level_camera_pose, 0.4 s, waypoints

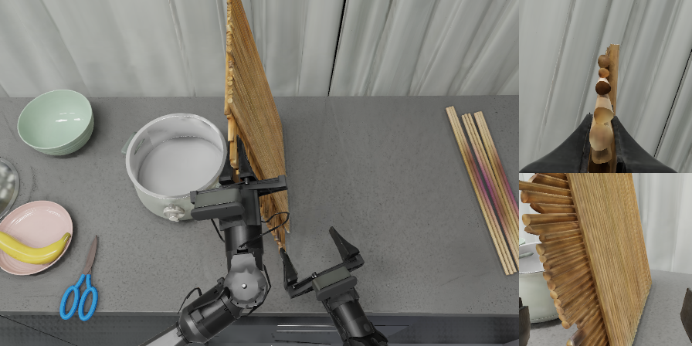R 73 806 298, -40 1 91, 91 5 40, 100. L -52 596 381, -9 -19 98, 98 -21 5, 9. Camera 1011, -2 87 49, 100 3 0
R518701324460501591591505540100 L487649345491481598598479505009

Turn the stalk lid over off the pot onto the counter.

R504700328469507595595500531100 L497650347497478598600501503000
